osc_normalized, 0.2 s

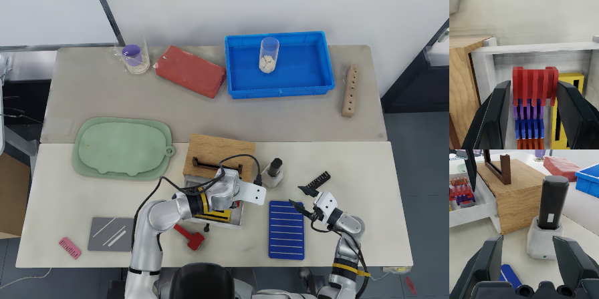R 285 -237 120, 57 78 -26, 81 -59 0, 43. L 274 -67 108, -3 -15 -99, -98 21 0, 35. Camera 56 -44 1085, 35 1 -94, 1 -100 -1

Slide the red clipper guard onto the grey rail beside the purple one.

[0.002, -0.001, -0.002, -0.001, 0.004, -0.005, -0.02, 0.002, -0.004, -0.029, -0.005, 0.005, 0.036, 1.00]
